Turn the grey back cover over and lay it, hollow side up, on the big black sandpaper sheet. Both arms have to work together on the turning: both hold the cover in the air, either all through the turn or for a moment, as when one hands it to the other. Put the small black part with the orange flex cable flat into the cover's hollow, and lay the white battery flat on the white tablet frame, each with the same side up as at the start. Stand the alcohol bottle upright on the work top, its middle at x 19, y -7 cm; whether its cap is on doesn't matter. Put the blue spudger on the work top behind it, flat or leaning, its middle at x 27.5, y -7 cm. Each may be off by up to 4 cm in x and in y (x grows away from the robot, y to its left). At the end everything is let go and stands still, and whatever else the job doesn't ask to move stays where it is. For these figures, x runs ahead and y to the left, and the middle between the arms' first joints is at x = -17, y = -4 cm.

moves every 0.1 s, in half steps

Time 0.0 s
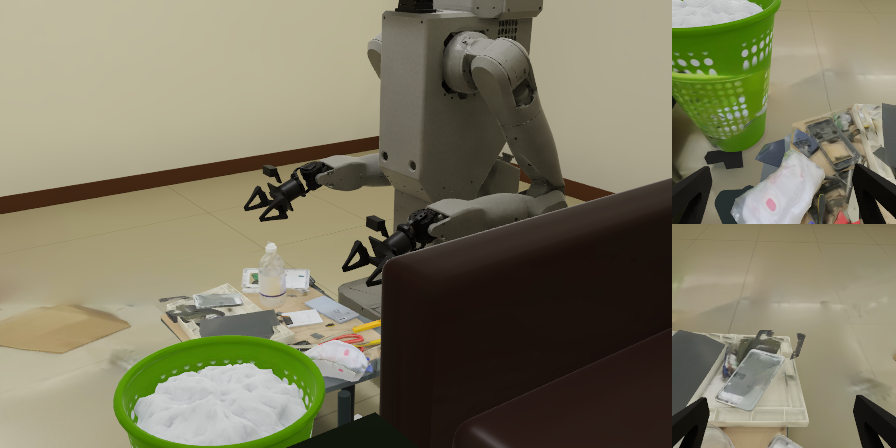C520 R439669740422536449444498583089e574658824 L507670636423538448444499583089e636658729

R518504495506492499500
R535512490511482498500
R559518487517472497500
R568524488521468497500
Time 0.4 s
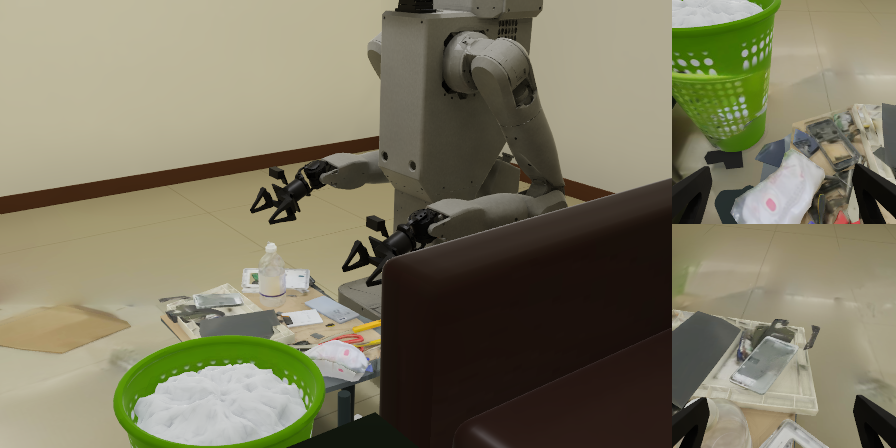C520 R446671738430541442434493575089e573656831 L507670636423538448444499583089e636658729

R546516492514478497500
R546516492514478497500
R558518488518472498500
R547512488513476499500
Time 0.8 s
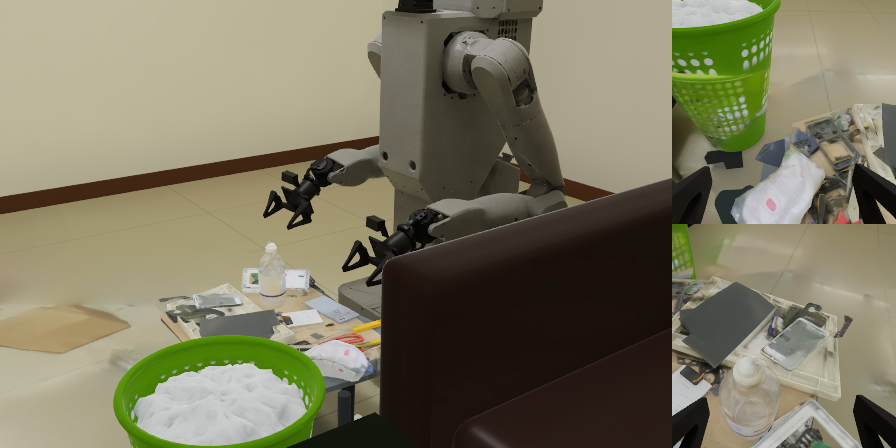C520 R455673735440547436423488563089e570652841 L507670636423538448444499583089e636658729

R547518495516476498500
R557520490519472496500
R570524482522464496500
R559524487521464497500
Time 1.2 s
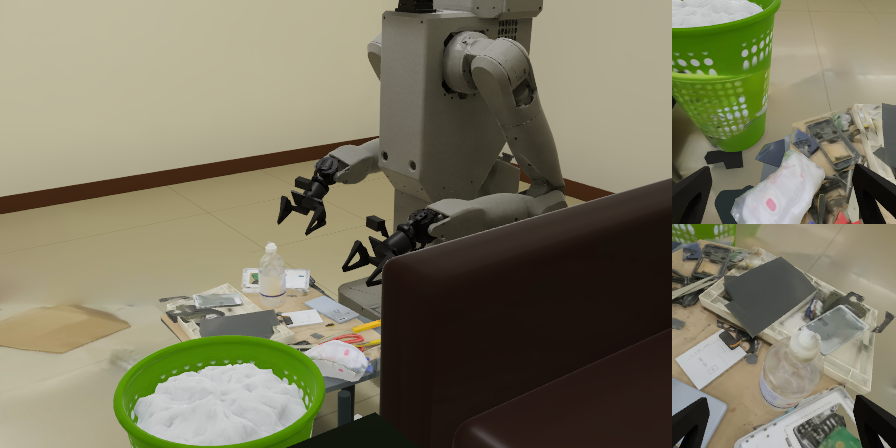C520 R468678733456557431411484543089e562648853 L507670636423538448444499583089e636658729

R550526486523464498500
R547528483523464498500
R538526479520464499500
R531528482522466500500
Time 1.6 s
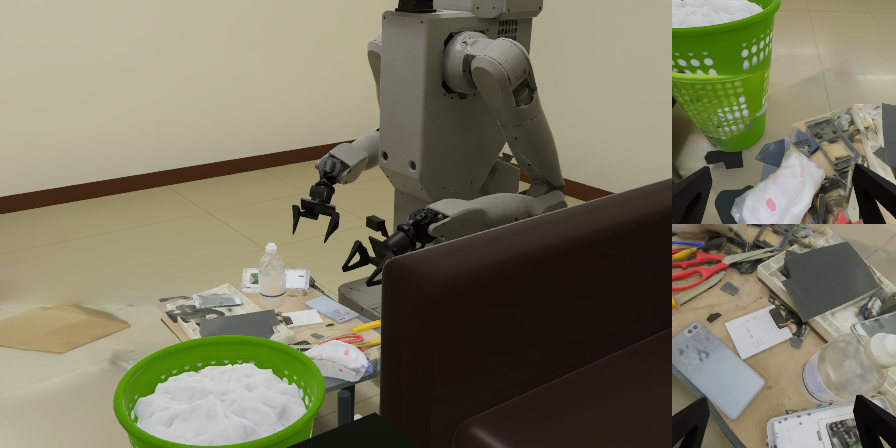C520 R480683728476568430403482516089e547646860 L507670636423538448444499583089e636658729

R526532483522466500500
R522532481522464500500
R512534482522466500500
R506532480521466502500e402504478
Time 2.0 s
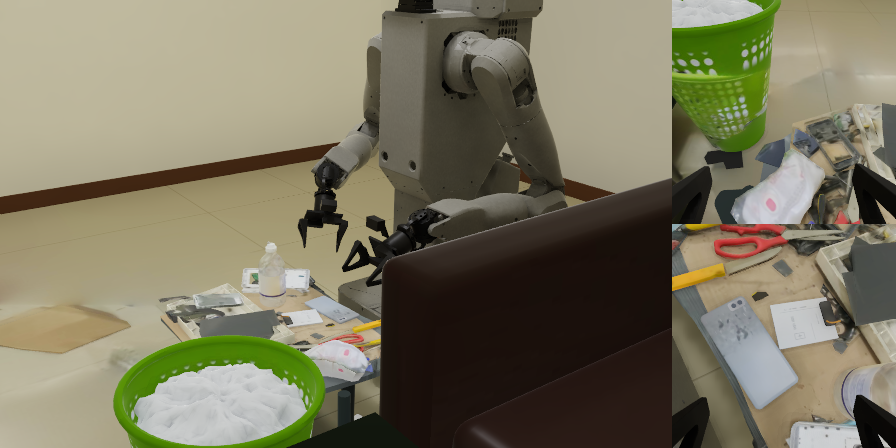C520 R487689725493576436402484491089e530646861 L507670636423538448444499583089e636658729

R502532479521466502500
R503534478522468500500
R501536477522466500500
R497538476523464501500
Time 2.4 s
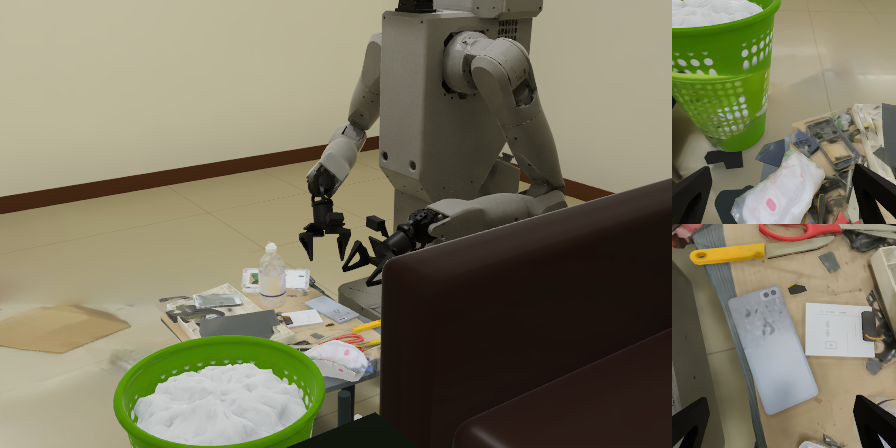C520 R492697720510584447407489465089e513647854 L507670636423538448444499583089e636658729

R497536476522464503500e416508442
R497534476521468502500e429510441
R494526477516474501500e445510446
R488510482508486503500
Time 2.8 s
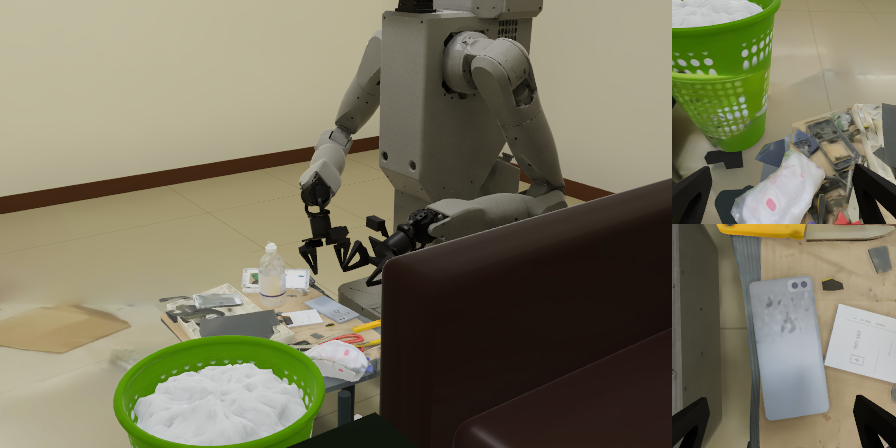C520 R493703717519590461416495446089e501649845 L507670636423538448444499583089e636658729

R490506486505492503500
R500512493507490500500
R504516493508488498500
R494512491506490502500e491508474
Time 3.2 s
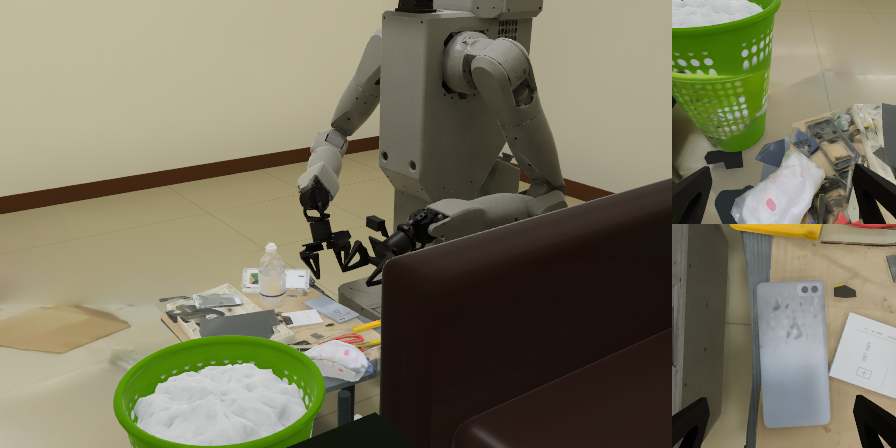C520 R494705716523592467420498440089e498649841 L507670636423538448444499583089e636658729

R492510490506490502500e493510474
R502512489506490499500
R502508494504494501500
R493502496
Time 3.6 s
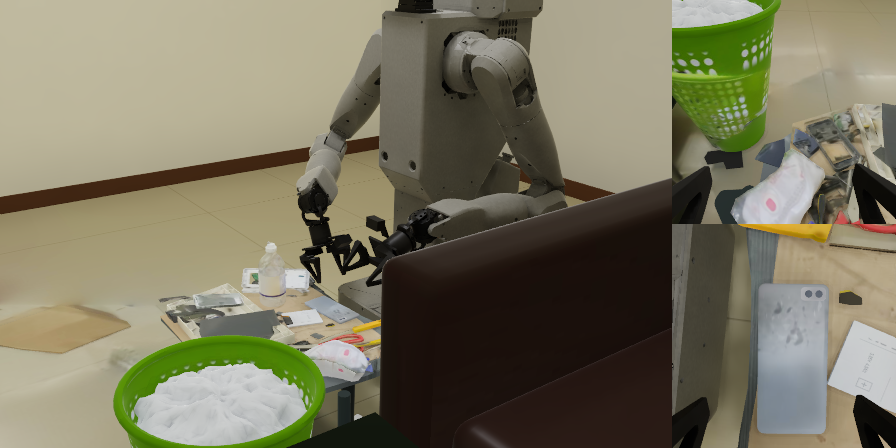C520 R495707714524592471424499435089e497651837 L507670636423538448444499583089e636658729

R493502500
R494502501
R496502502
R496502502
hold
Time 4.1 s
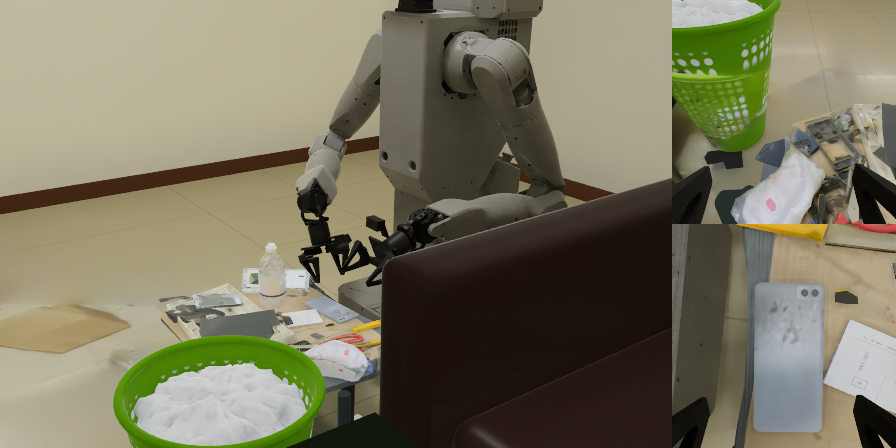C520 R494707714524592470424499435089e497651837 L507670636423538448444499583089e636658729

hold
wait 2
R508522488503500502500
R513542477505500503500
R522556464507502504500
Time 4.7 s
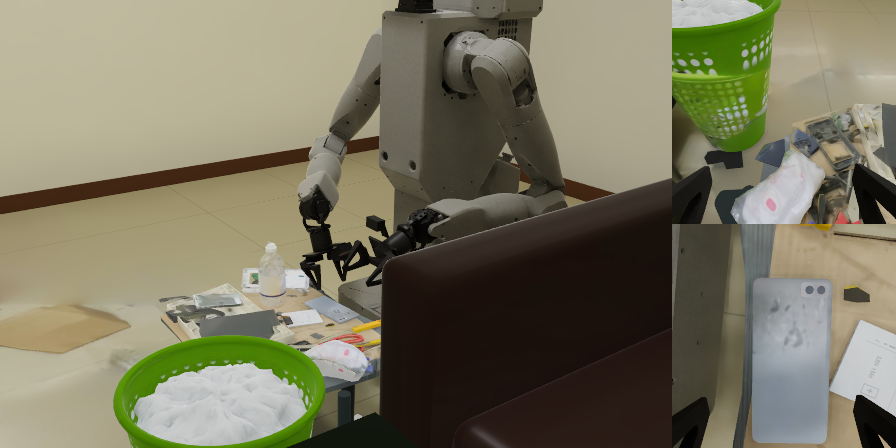C520 R495713712522594474424500435089e498652833 L507670636423538448444499583089e636658729

R522552460505502503500
R517544463504502505500
R508530474e531522468
R504524479e531520475
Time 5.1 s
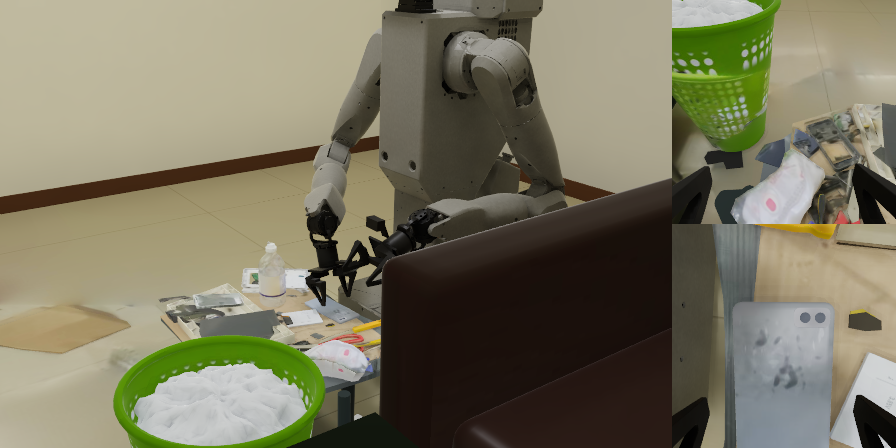C520 R497721706518596477423499436089e501657826 L507670636423538448444499583089e636658729

R507524486502500501500
R518526491
R511520491
R504514491500502500500e525512488
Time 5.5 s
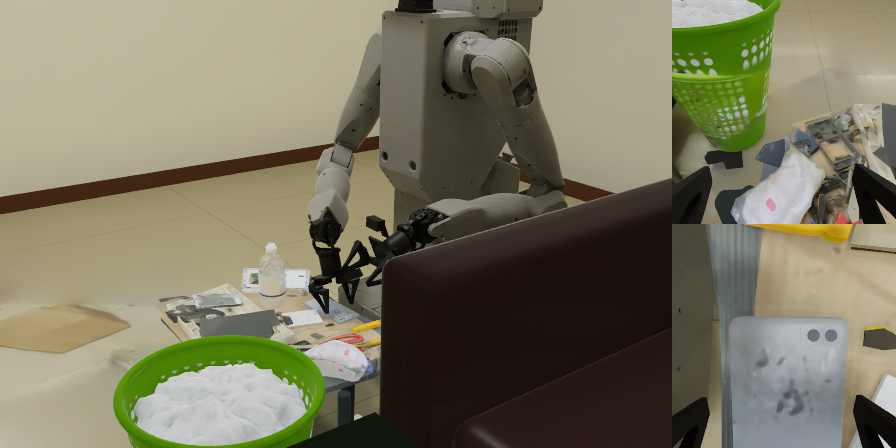C520 R499725705518596479423500436089e504659823 L507670636423538448444499583089e636658729

R503514492e528512490
R509510494
R517514499
R509516501
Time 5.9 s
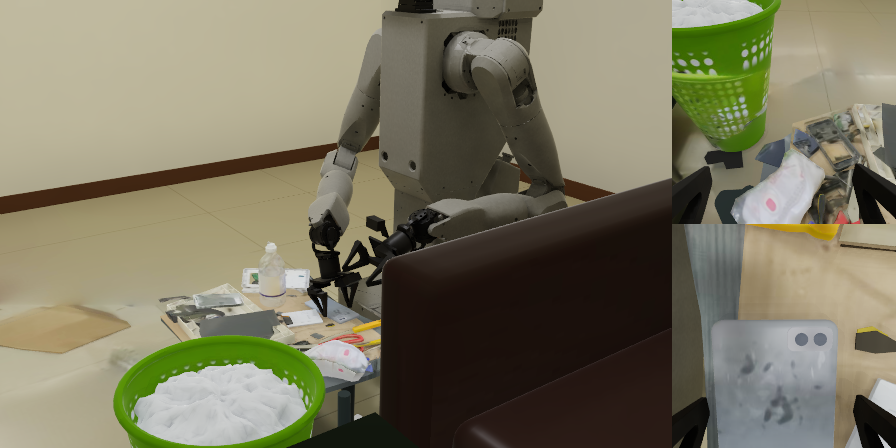C520 R499727704517596478423500436089e507660821 L507670636423538448444499583089e636658729

R503512499
R503506499500500500475e517506497
R504502498500500500475e517506497
R506502499500500500486
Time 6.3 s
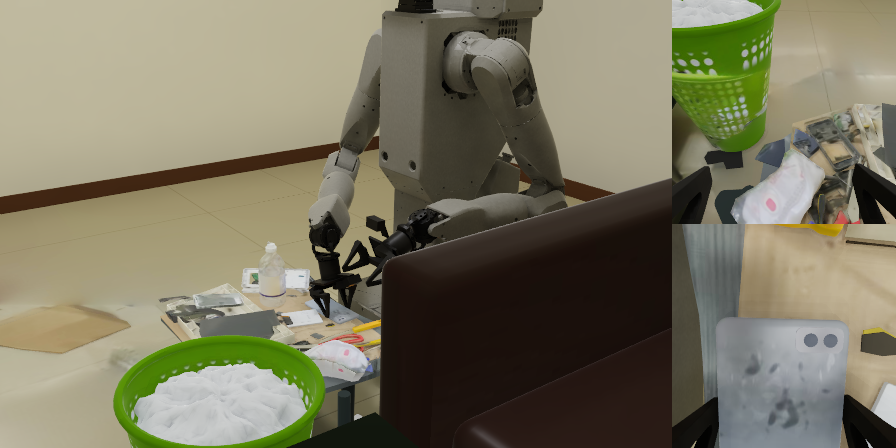C520 R499728704518596479423500436074e509661821 L507670636423538448444499583089e636658729

R503502499500500500491
R502502501500500500491
R503502499500500500491
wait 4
R503470499495498497490 L502498511499506504500
R502442501493498493490 L503494521499510512500
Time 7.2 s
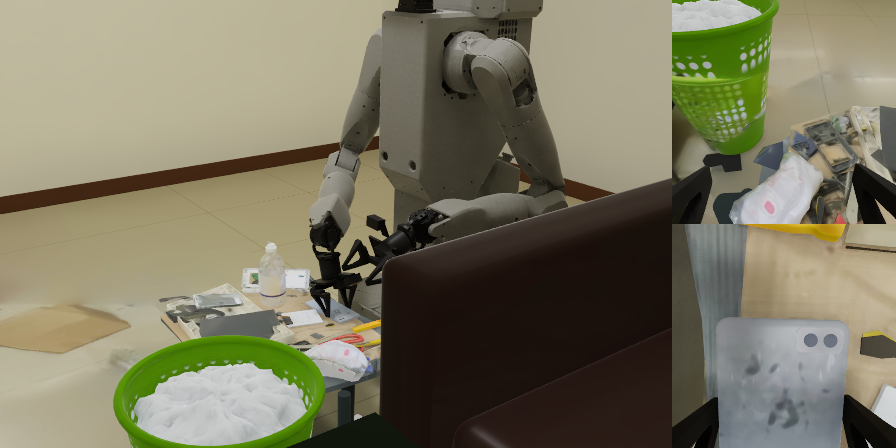C520 R500726703519596478423500436074e509661821 L507669637421536450446498584089e637658729

R501420498487496484490 L507496529500514514500
R491418499484496480490 L512498529498514513500
R487428501485496483490 L511496527498512511500
R494430501481494478490 L509496533497516515500
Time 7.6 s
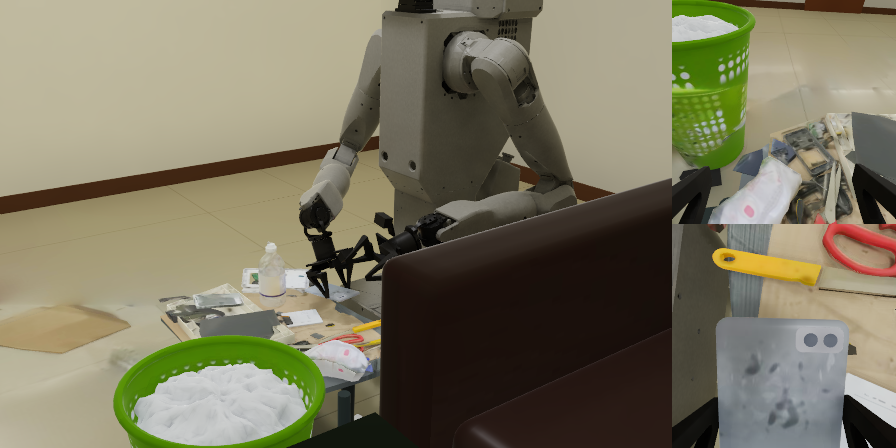C520 R499711702533589468425503434074e507659825 L508668643413526457454494589089e643655730

R503430499477492470490e509498516 L509492540498520521500
R502430501476492467490e514500512 L513494542498522521500
R501432498477492470490 L516498542498520518500
R505428496475490469490 L514496540498520518500
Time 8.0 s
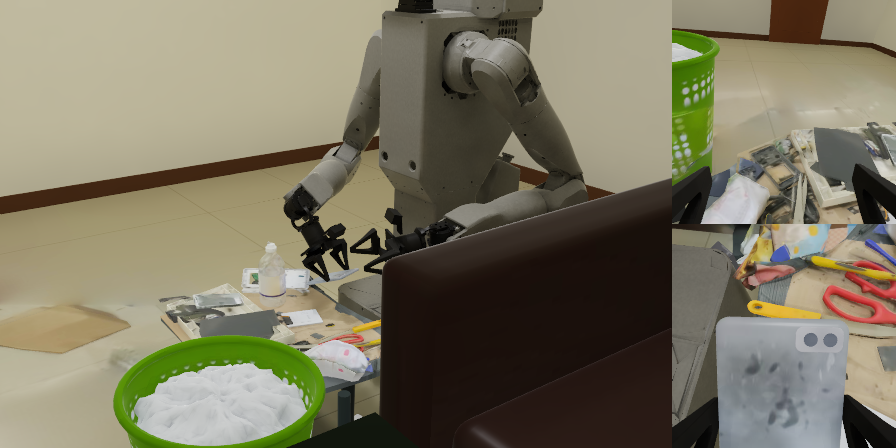C520 R500698703553573457430508429074e509659827 L509665652405511471470489595089e650651729

R502426497475492469490 L513494542499520519500
R499428494475492469490 L511496541498520521500
R501430496475492469490 L510494543498520521500
R501430496475492469490 L510496543499522519500
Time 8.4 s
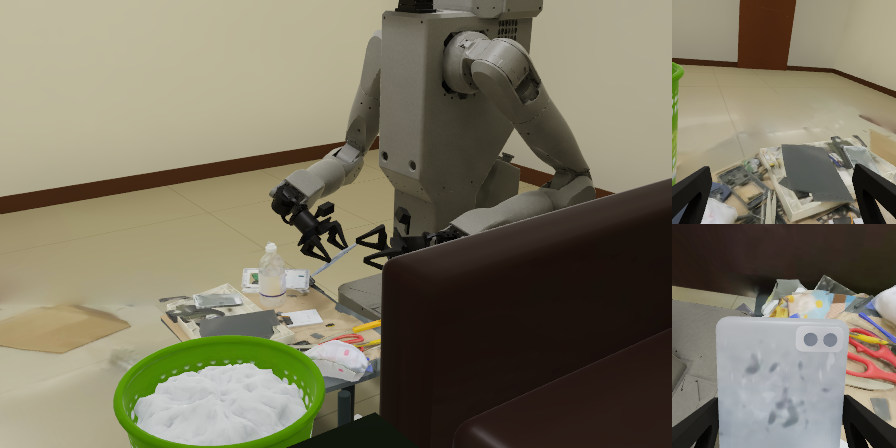C520 R500683701570550449436510423074e510660826 L511662660401496485485487598089e655649728

R501430496477492470490e488498492 L512494544498522521500
R499430494477492470490e480496494 L511494541497520519500
R497430498477492470490 L510496543498520521500
R487428498476492472490 L510492543498520521500
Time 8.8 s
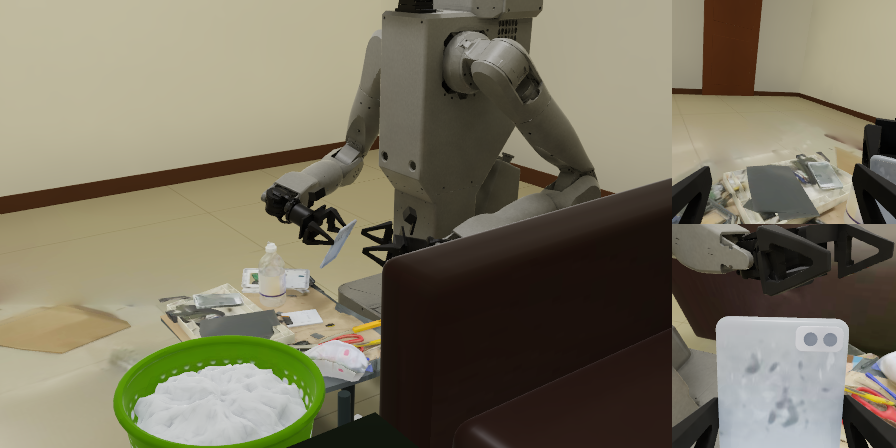C520 R501670701581523447443511419074e510660825 L513660669402480500502488599089e657648725

R491428496474492471490e483498486 L509494540498520521500
R499426490473492468490e476496489 L509492540498520521500
R496428495476492472490 L508492539498520521500
R487428498476494472490 L508490539497520519500
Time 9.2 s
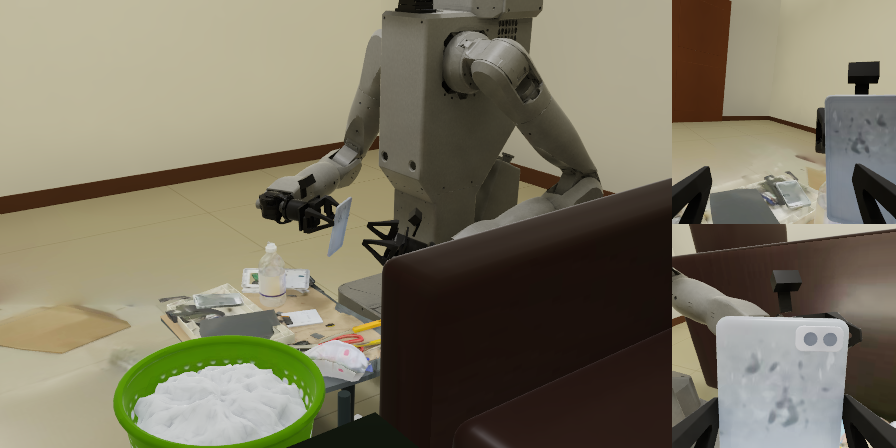C520 R500656700586495449450509414074e508660822 L515658678407465514518490598089e657648721

R491426499474492471490e485500483 L508490539497520519500
R499452494483494482490e469490499 L504494522498512513500
R497462498487494487490 L503496517498512511500
R482456502486498486490 L504492522498514513500
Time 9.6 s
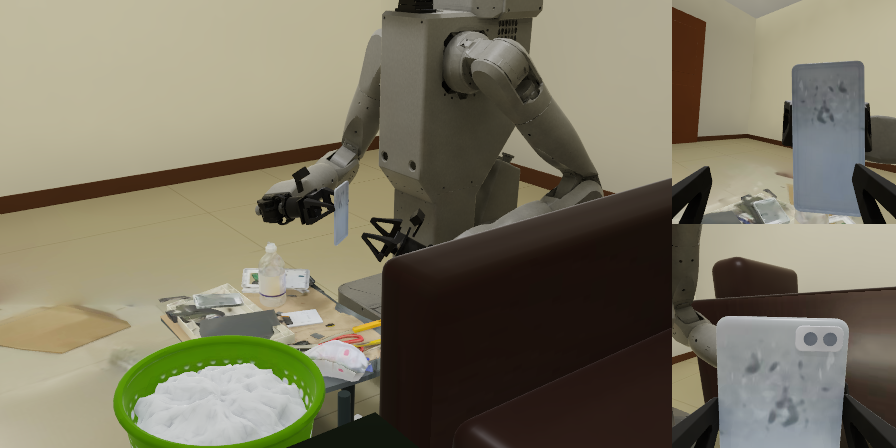C520 R500646700585475454454506411074e506660819 L516657684413456524529494595089e657649718

R490452501482496483490e480494494 L505494525498514513500
R501468498489496491490e471488504 L501498513500506507500
R498476499494496494490 L502498508498504506500e490506508
R486472503492500494490 L504496512498506506500e489506509
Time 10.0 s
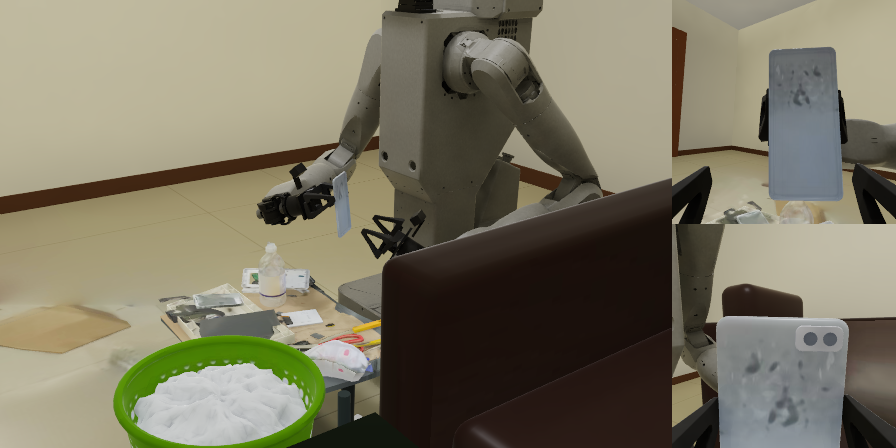C520 R500640699583464458456504410074e504659819 L517656688418452530536497593089e656650716

R492472502491498492490e476490503 L502496511500506507500
R497476501493498493490e469488506 L500496507500504507500
R497480501493498496490 L500496507499504504500
R488478504492500497490 L502496508499506504500e487506516
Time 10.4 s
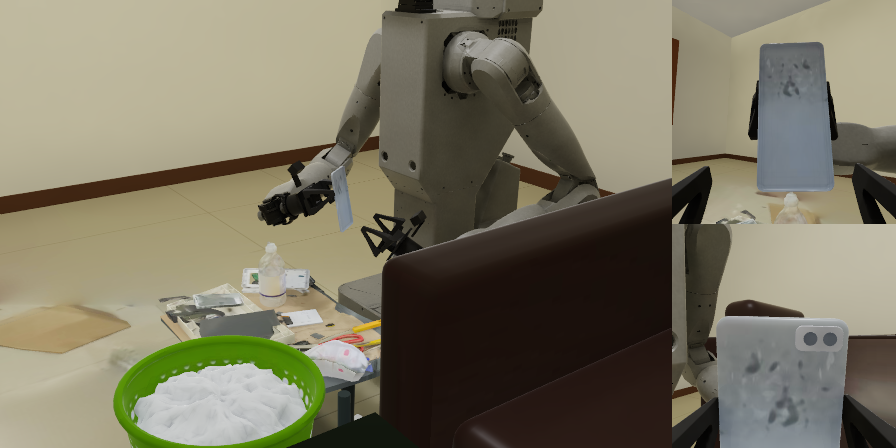C520 R500637699581457461457502410074e501658819 L518655690421449533539499592089e654651717

R494476501492498494490e478490500 L503496509501506506500e484508521
R496480502493498496490e472488503 L498496503501502506500
R496488502 L498498503
R489492502
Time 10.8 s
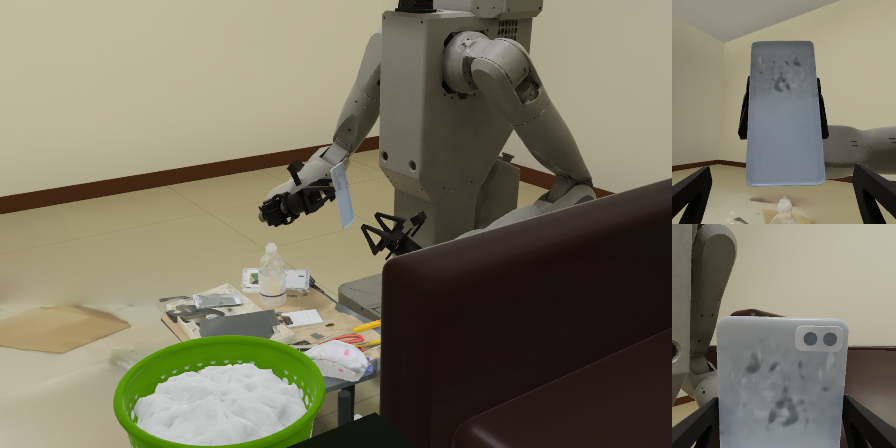C520 R500634699581454463459501409074e499658819 L518655691423447535541500591089e653652719

R494492501
R496492502
R496494502
R497496501
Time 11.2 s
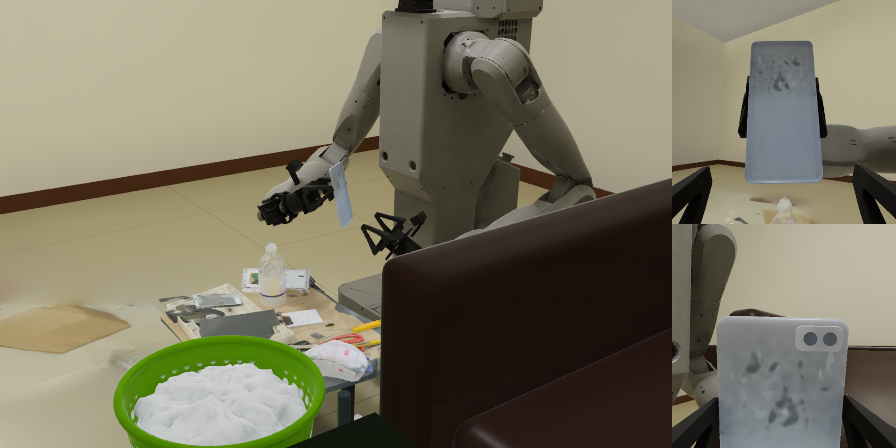C520 R500634699581454463458500409074e498657819 L518655691423447535541500591089e652652719

hold
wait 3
L479488510
L459474518
L448468523
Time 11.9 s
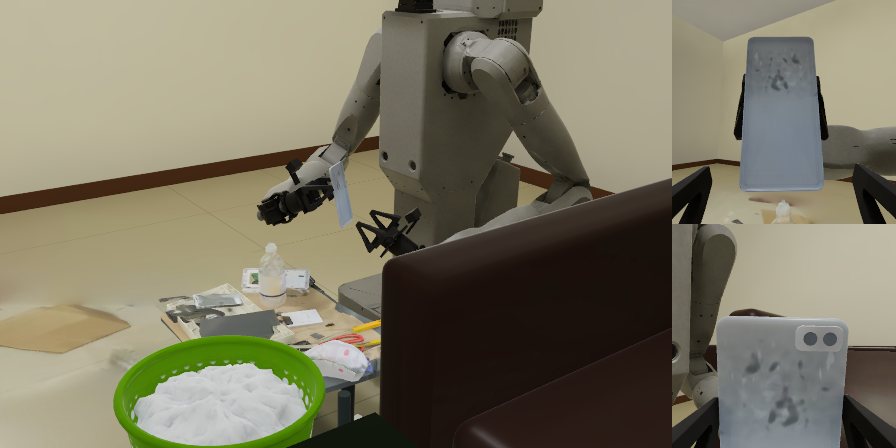C520 R500634699581454463458500409074e498657819 L513653693423447535542500591089e650653720

L453466519e465514527
L464474514502498501500e471512526
L471480512
L476484511
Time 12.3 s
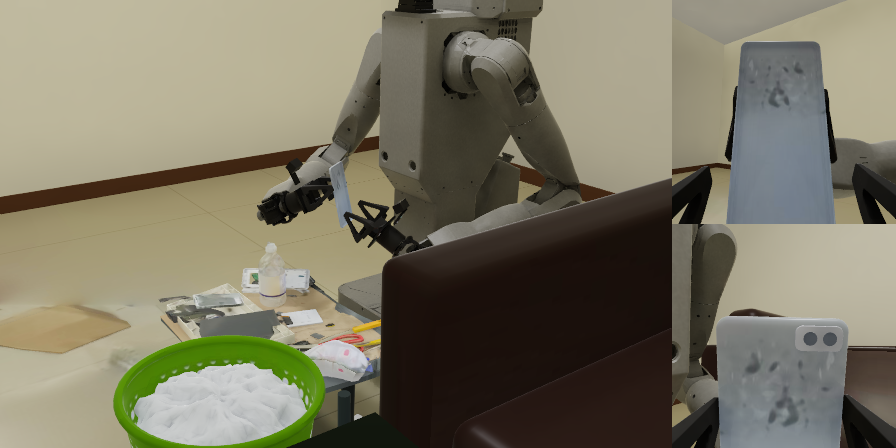C520 R500634699581454463458500409074e498657819 L507648696423446534541499591089e645656723

L485490504
L488492504
L487494506
L486492507
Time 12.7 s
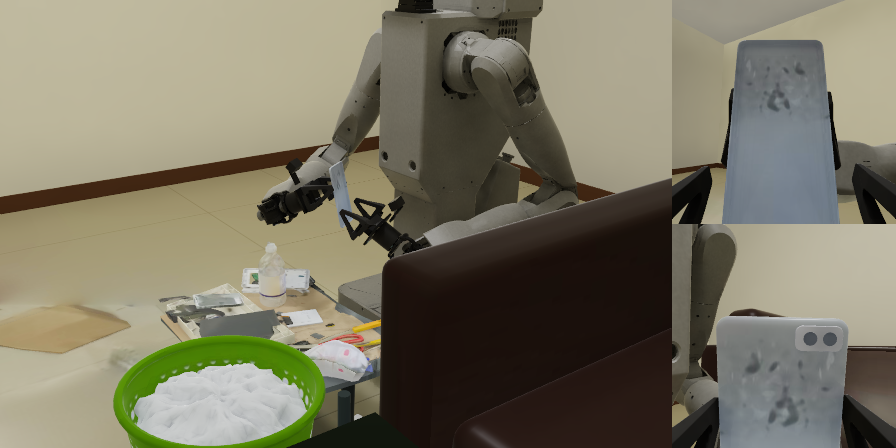C520 R500634699581454463458500409074e498657819 L504647697423446534541499591089e643656724

L485492504
L485492504
L487494506
L492496504500500500475
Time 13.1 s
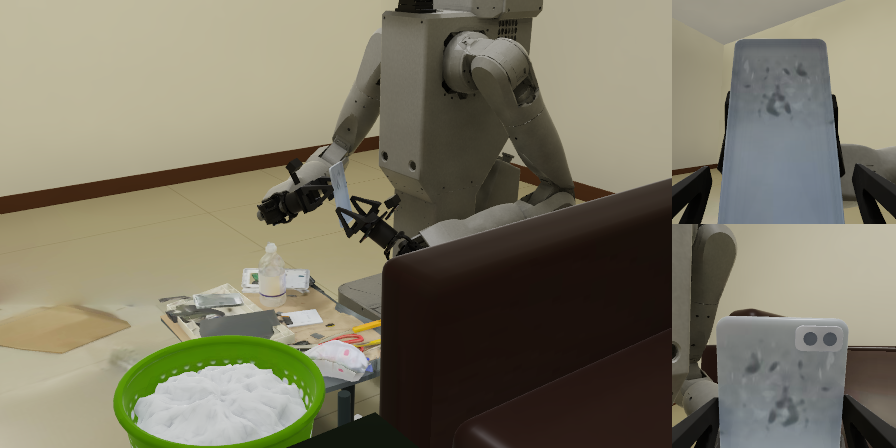C520 R500634699581454463458500409074e498657819 L502646698423446534541499591083e641657725

L496496502500500500475
L497498501501500498486
L499498502499500497491
L499498502498500499491
